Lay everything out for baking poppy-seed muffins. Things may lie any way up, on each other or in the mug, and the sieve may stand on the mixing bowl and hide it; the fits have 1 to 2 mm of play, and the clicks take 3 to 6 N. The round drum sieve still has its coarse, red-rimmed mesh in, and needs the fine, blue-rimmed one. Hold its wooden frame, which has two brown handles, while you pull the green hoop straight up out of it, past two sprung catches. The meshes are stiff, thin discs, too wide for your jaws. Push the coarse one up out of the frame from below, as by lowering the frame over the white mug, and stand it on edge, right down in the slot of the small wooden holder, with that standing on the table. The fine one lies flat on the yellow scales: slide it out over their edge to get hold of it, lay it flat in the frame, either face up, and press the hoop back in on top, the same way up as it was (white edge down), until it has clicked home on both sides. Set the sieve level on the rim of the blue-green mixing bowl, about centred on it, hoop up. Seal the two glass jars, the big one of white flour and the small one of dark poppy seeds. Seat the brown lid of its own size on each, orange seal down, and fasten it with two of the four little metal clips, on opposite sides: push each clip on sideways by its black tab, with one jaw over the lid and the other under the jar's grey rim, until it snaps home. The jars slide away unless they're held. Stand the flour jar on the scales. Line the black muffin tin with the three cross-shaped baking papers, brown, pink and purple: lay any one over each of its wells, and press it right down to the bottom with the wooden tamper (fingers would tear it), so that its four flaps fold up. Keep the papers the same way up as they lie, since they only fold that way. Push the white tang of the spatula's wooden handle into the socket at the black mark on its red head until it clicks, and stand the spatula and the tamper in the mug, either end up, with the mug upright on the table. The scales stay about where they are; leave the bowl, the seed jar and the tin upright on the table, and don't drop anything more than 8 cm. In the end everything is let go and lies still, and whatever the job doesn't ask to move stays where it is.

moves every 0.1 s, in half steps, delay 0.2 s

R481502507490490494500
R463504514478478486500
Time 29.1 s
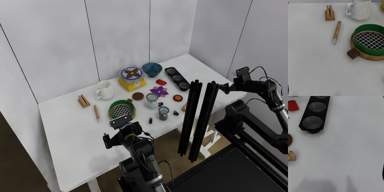C541 R611665461463549579589494546100 L474662379456547576587499550100

R447504521469472481494
R441500527471472479494
R433498531472474478493
R428498535473474479495
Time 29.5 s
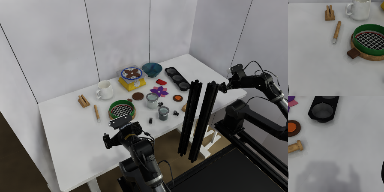C541 R606667462459563566582494556096 L474662379456547576587499550100

R422498538476476478492
R417498538478476479494
R427498534483482485500
R429498538487488487493
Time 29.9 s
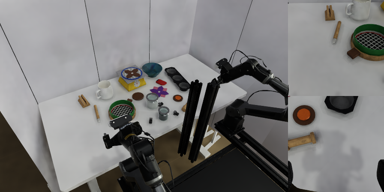C541 R594668467461579547572495569086 L474662379456547576587499550100

R425500541490488489493
R417500542490488489500
R438498535495492492500
R438500535496494495492
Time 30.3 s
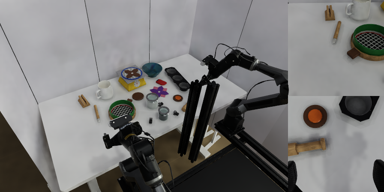C541 R581669473466587534565496576079 L474662379456547576587499550100

R432502538496494495492
R420502542498492496500
R438500532498494499500
R437500534500494500493
